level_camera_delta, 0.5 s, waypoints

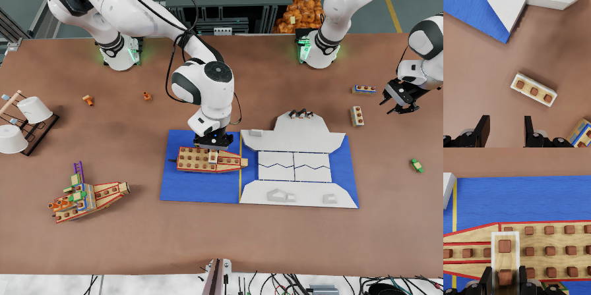R -44 768 262, -7 97 -25, -100 -6 7, 31. L 645 761 434, 1 100 0, -42 0 91, 41. Camera 936, -2 94 33, 100 2 0

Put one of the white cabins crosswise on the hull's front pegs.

R497521482500499500469 L500500500500499501501
